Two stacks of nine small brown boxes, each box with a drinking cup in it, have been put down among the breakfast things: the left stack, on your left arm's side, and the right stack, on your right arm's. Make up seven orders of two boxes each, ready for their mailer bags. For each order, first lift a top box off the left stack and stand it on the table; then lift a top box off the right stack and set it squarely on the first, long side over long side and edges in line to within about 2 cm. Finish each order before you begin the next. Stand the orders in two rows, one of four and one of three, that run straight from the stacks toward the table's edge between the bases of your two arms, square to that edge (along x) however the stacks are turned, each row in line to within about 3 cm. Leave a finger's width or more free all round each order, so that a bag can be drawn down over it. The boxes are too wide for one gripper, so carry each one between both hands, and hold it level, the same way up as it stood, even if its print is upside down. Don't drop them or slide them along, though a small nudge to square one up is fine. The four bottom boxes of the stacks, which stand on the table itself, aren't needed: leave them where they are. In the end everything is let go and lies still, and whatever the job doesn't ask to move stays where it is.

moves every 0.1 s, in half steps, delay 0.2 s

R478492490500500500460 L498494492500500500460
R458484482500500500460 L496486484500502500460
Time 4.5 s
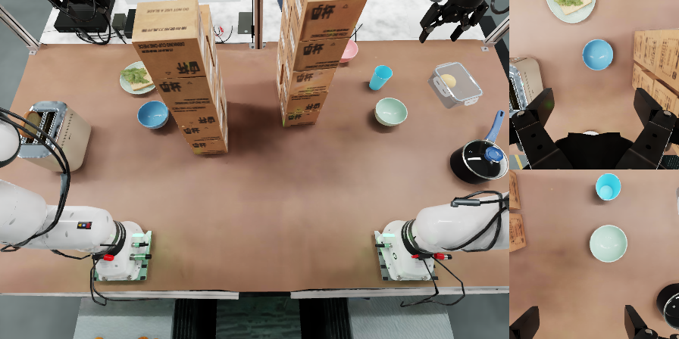C569 R630647406500600490600500505088e632588295 L381636420499600503600502498089e372588301

R418470465502496500460 L494474468500510496460
R386456449506492500460 L492462452500516494460
R360440433516476500460 L492448434502526490460
R345432421526462502460 L491438422502532486460
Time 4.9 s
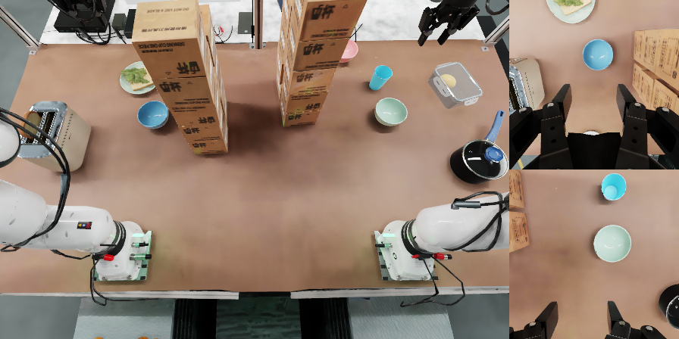C569 R624646405501600490600500507052e631588293 L381636420499600503600501496051e372588300

R349434413534450502465 L495438416502538484466
R357440413540440504481 L499444414502540482483
R371450417542434504491 L505452420502542482493
R383458423542432504500 L512458426502542482500
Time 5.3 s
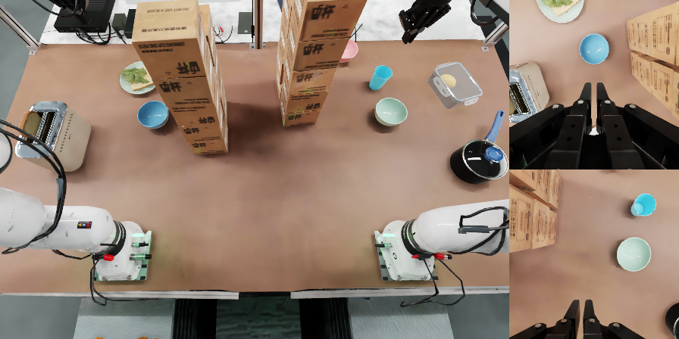C569 R600636398502600503596498526004e629586283 L380628412504600503598496480004e371587295

R390464431540430504500 L516460432502542482500
R392466437540430502500 L520462434502542482500
R392468445542430502500 L524462438502542482500
R390468447542430502500 L526462440502542482500
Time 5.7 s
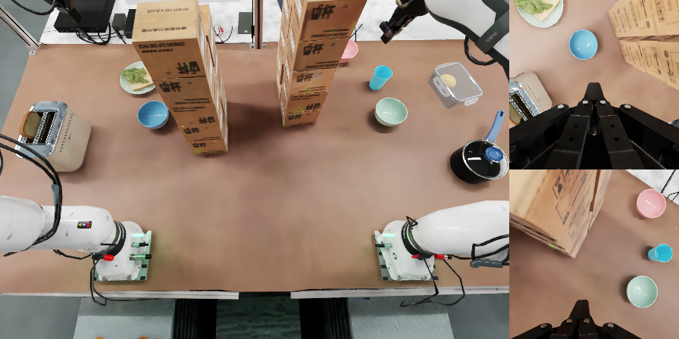C569 R580628390496597523582490557000e630586267 L381621404513599503591489460000e370585289

R386470451542428504500 L530462440502544482500
R386470453540428504500 L532460442502544480500
R380470459540430502500 L538458444504546480500
R376468463542430502500 L542456446504548480500
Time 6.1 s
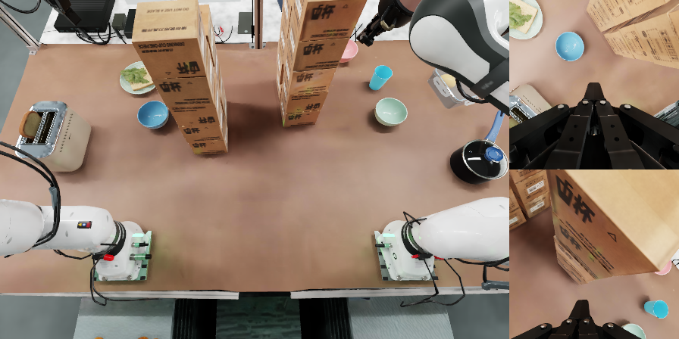C569 R561622384484590540557475578000e633587258 L385617398521598500580483442000e370585286

R360470471542430502500 L552458448504552480500
R350472475540430502500 L558458448504554478500
R340476487536438502500 L566466452504554478500
R328480501530444502500 L568470456504554478500
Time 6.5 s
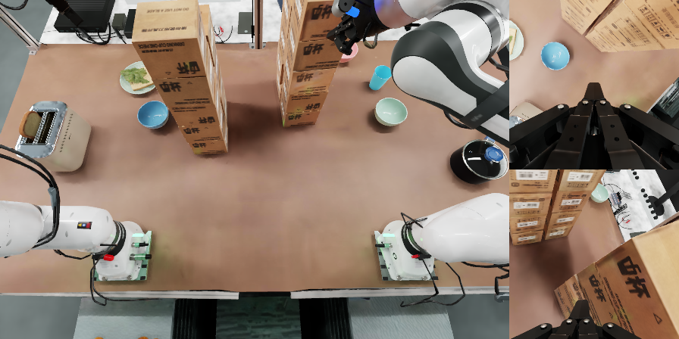C569 R540616381467580550527457586000e635588256 L392612391529596495562477425000e369585284

R318488515518462502500 L572482462504552480500
R312488529508478500500 L574490466504550480500
R306486541504488500500 L574504474502546480500
R304486551 L572516478500544482500
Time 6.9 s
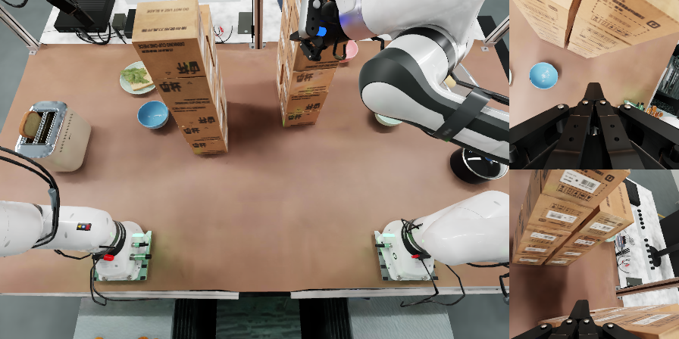C569 R517615378454572552506444583000e632587263 L402609386536593488538474411000e370585285

R318492557 L564530484500538484500
R336498559 L558536488500532486500
R372500551 L546532492500524490500
R398500541 L536526496500516492500
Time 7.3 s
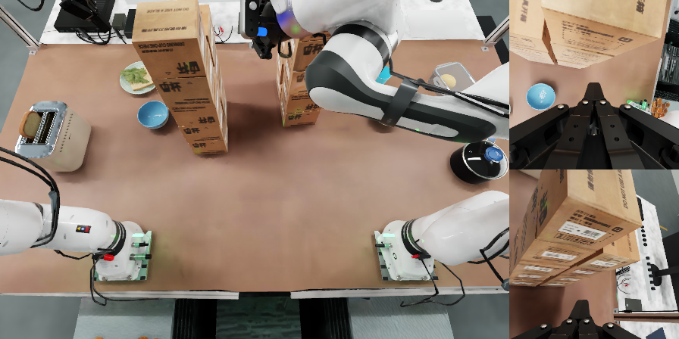C569 R490615382452572551501442582000e619587281 L412612383540590481517473405000e370585286

R434494524 L526516498502508494500
R462488512 L518506500502504494500
R482482504 L512500500502504494500
R494482502 L510498500502502494500
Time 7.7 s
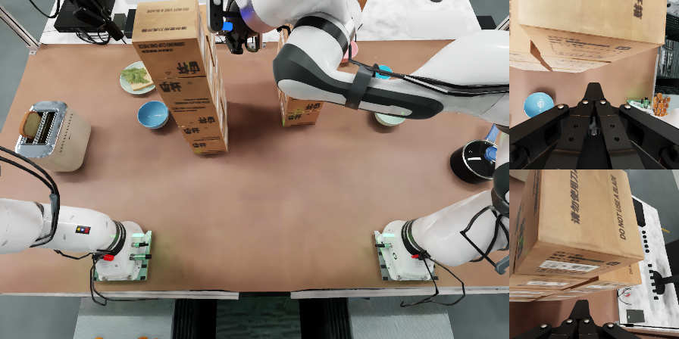C569 R476618387452572550502444583000e610592294 L416616382540589477509472405000e371585287

R496486500 L508498500502502494500
R496496500 L508498500502502494500
R496504502 L506500500
R496506502
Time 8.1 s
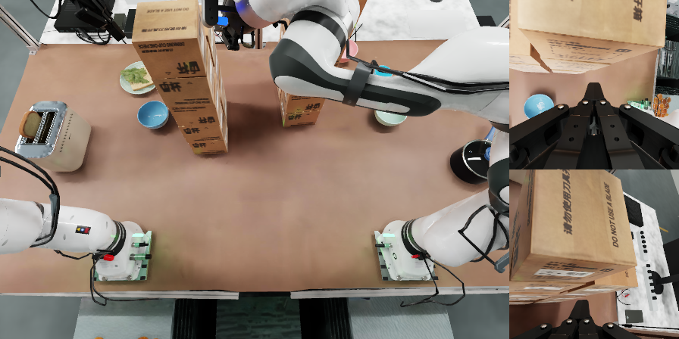C569 R475615388452571551503443582000e608592296 L417616382540589477508472404000e371585287

R498506502
hold
L498498496
L498498496
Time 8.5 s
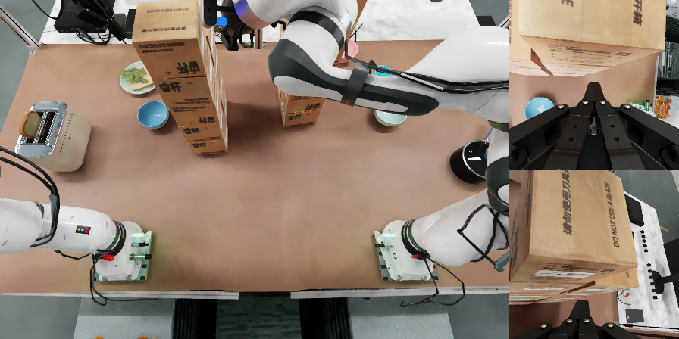C569 R474616388452572551503444583000e608593296 L418616383542588477507472404000e371585287

L496498496
L496498496
L498498496
L498498496
L500498496
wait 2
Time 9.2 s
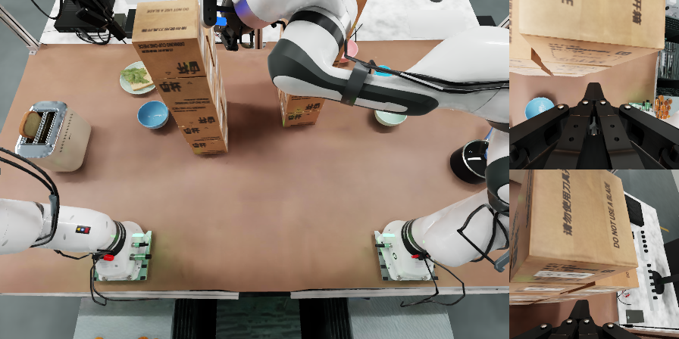C569 R474616388452572551503444583000e608593296 L417616383542588478507472404000e371585286

hold
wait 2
R492504504500502500500 L508506510
R480510510500504498500 L520512518500500504500
R462516512 L534518524
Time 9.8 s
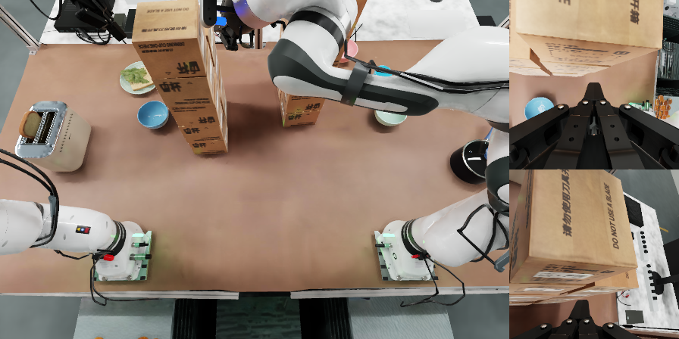C569 R474616388452572551503444582000e607593297 L417616382542588478507472404000e371585286

R448522514 L548522528
R442524516498504500500 L552522530
R444520518 L552520532
R446512510498502502500 L554514528
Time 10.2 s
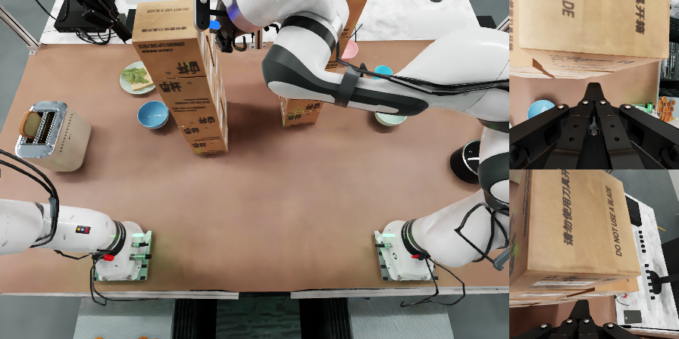C569 R470617388453571552504442582000e605595299 L421617384542588479506474404000e371585286

R450504504496498502500 L554508524496498500500
R456500498496498504500 L552500520
R454498490498496506500 L554498518496498498500
R456498486498494508500 L554498516
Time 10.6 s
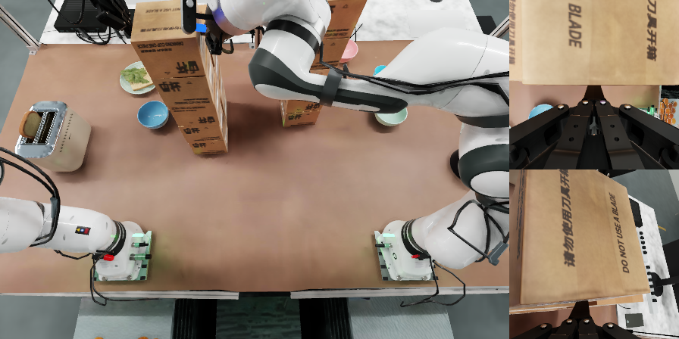C569 R465620390454571552504443582000e600598302 L425619385542588479506474404000e372585288

R458498484498494508500 L552496516496500496500
R462498480498494510500 L550496512
R466496478498494510500 L546496510
R468476476498490510500 L546472506494502494500
R468454474498488508500 L544450502494502494500
R472430466498488510500 L546422498494502494500
R476410458496486508500 L550404494494502494500
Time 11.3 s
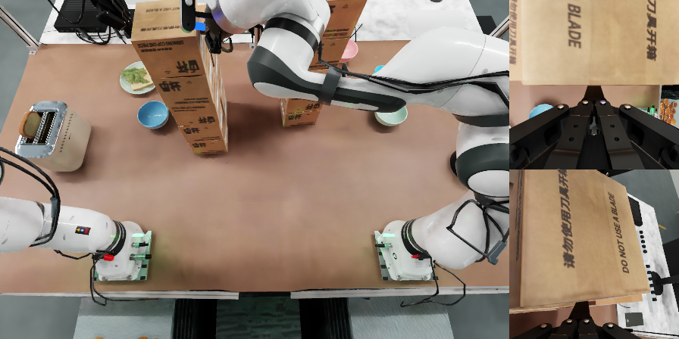C569 R465618390454571553505442582000e600598303 L425618385542588479506474404000e372585288

R500420440494486506500 L564408484494502496500
R522436428494486504500 L576422477494502496500
R535454422494488502500 L582440473494502498500
R551464418496490502500 L598450467494500498500
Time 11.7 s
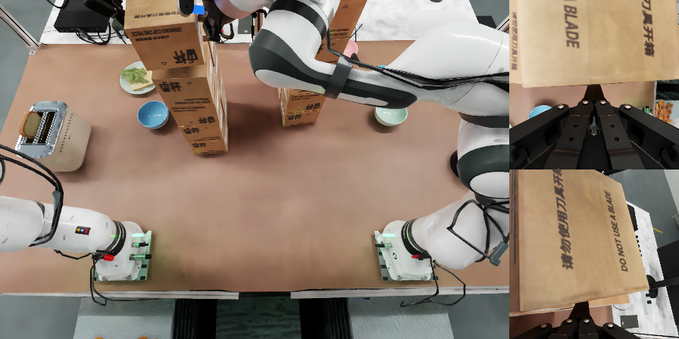C569 R466608388452570553505442581000e601597302 L427608382543588479506474404000e372585289

R559472414496490502500 L608456459
R561478414498492502500 L610458453
R565484414500492502500 L614462449
R567488416500494502500 L616466445498500496500
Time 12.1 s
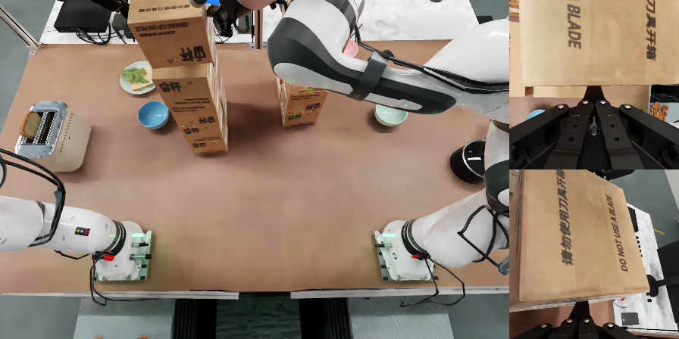C569 R474601381451570551505443582000e607593294 L435601377543588479506474404000e373585288

R565494420500494504500 L612470449
R569500424500494504500 L612478447500498494500
R572504426500494502500 L614486445498498494500
R572506430 L610492445498496494500
